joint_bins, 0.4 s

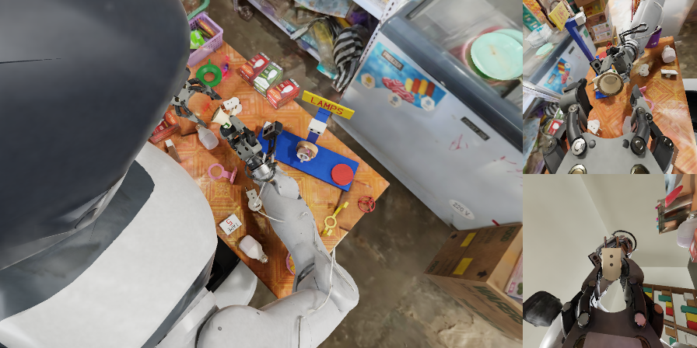R joints -42 -68 -2 -73 84 -35 45, 320 133 222, 13 92 37, -38 39 -84, 33. L joints 112 -21 -88 -117 74 -35 25, 299 176 246, 31 -90 -29, -93 -23 -28, 69. Camera 128 -177 925, 20 19 -96, 71 -71 1

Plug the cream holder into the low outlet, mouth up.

128 128 128 128 128 128 128 0 113 121 141 128 128 126 119 136
